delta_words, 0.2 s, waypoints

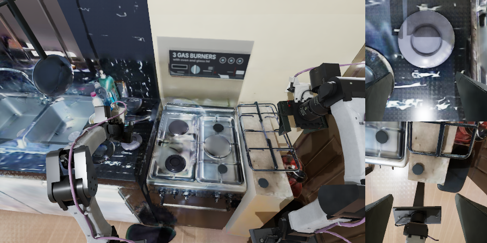R 373 515 418, -3 90 43, 100 1 6, 87. L -315 722 559, 10 76 64, 99 1 -17, 86. Camera 821, -2 74 68, 100 3 0

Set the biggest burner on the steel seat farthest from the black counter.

R right 0 L left 65 away 32 tipnear 3 ccw 1 open 1
